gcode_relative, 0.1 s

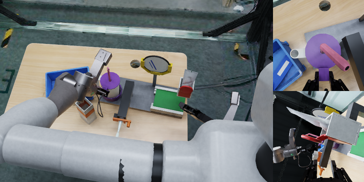R 334 92 171, 53 85 -8, 24 -24 -94, 31. L 402 405 123, 44 -17 -88, -37 -93 0, 22. Camera -147 225 1115, 49 4 -87, 8 -100 0

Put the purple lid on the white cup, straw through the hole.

T1 G91 G1 X0.0 Y0.0 Z0.0 A0.0 B0.0 C0.0 S31.8
T2 G91 G1 X-0.2 Y0.3 Z-2.7 A0.0 B0.0 C0.0 S0.0
